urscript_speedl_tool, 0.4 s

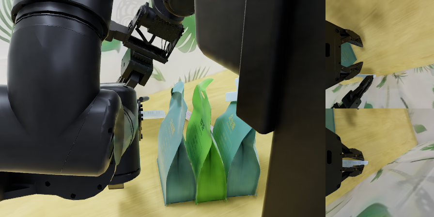R -122 689 1010, -47 88 -2, -5 0 100, 18. L -93 668 807, -6 84 55, -8 -55 83, 61. Camera 743, 0 56 83, 100 0 0

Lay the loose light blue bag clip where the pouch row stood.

speedl(in_tool([0.060, -0.031, 0.128, 0.21, 0.10, -0.39]), a=5) # right
rq_move(255) # right
speedl(in_tool([0.000, 0.000, 0.000, 0.00, 0.00, 0.00]), a=5) # left
rq_move(92) # left
